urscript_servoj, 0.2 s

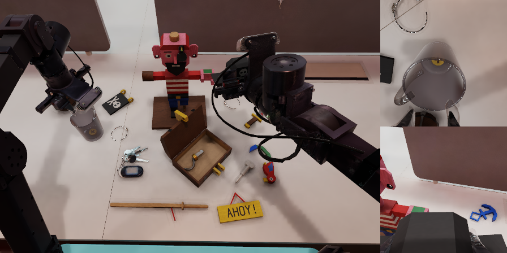R joints 32 74 66 -10 16 6, 394 -117 288, 90 25 -34, 27 -96 -1, 56. L joints 1 115 116 -87 0 121, 395 312 149, 0 0 -100, -87 50 0, 28. Camera -21 -14 690, 54 2 -84, 2 -100 -1
servoj([0.5571, 1.2971, 1.1531, -0.1725, 0.2827, 0.0970]) # right
rq_move(93) # right
servoj([0.0213, 2.0118, 2.0173, -1.5198, -0.0082, 2.1142]) # left
rq_move(174) # left

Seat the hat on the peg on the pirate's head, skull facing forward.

servoj([0.6874, 1.4660, 1.4380, -0.3194, 0.4936, 0.1623]) # right
rq_move(210) # right
rq_move(175) # left
